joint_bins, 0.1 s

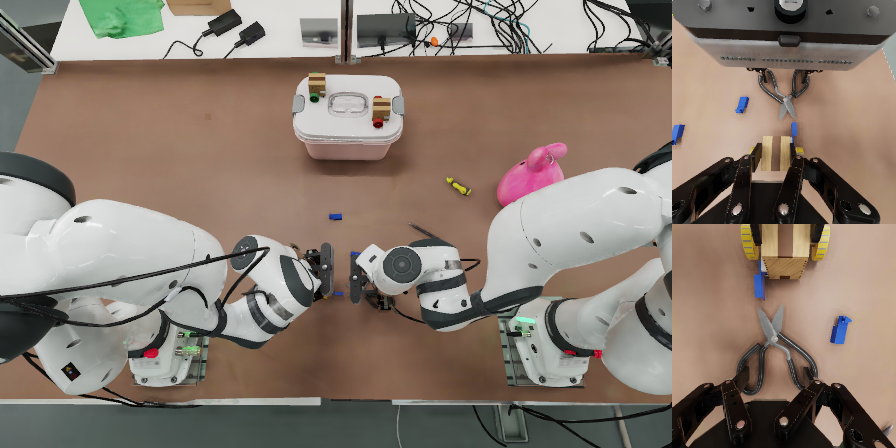R joints 51 19 21 -144 -26 161 6, 106 -84 9, 0 -1 -100, 100 -2 0, 82. L joints -50 15 -33 -142 -112 184 123, 120 80 55, -1 -40 -92, -100 2 1, 43. Camera -8 36 932, 32 1 -95, -1 -100 -1

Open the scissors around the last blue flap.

128 128 128 128 128 128 128 251 128 129 128 129 128 128 128 11
